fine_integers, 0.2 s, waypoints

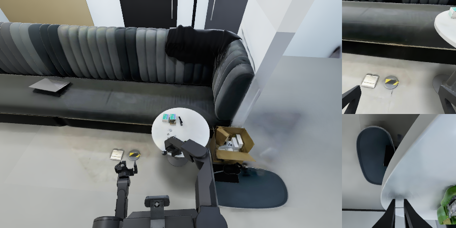R 529 -144 14, 4 -51 -86, 100 9 0, 11. L 447 237 65, 94 2 -35, 1 -100 -1, 99. Camera -50 -46 1229, 62 -3 -78, -5 -100 0
52916,-14447,1445,18230,19951,-5078,1051,44651,23740,6520,-25618,-45,-17861,9917

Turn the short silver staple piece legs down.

53363,-14562,1550,18282,19860,-4957,577,44707,23859,6717,-25614,-53,-17863,9917
